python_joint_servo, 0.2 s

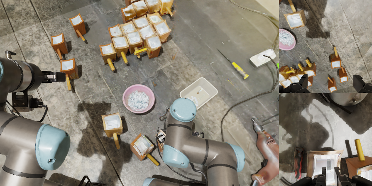R joints 77 -124 141 -107 -90 -45, 259 -144 152, 0 0 -100, -54 84 0, 18. L joints 73 -126 111 -104 -81 -15, 379 284 443, 50 0 -87, -1 100 0, 88. Camera 29 4 1024, 45 -3 -89, -2 -100 2
right.servo_j([1.345, -2.169, 2.462, -1.865, -1.573, -0.788])
right.gripper.move(0.018)
left.servo_j([1.271, -2.199, 1.935, -1.809, -1.418, -0.266])
left.gripper.move(0.088)

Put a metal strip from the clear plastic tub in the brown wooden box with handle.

right.servo_j([1.345, -2.171, 2.457, -1.858, -1.573, -0.788])
right.gripper.move(0.024)
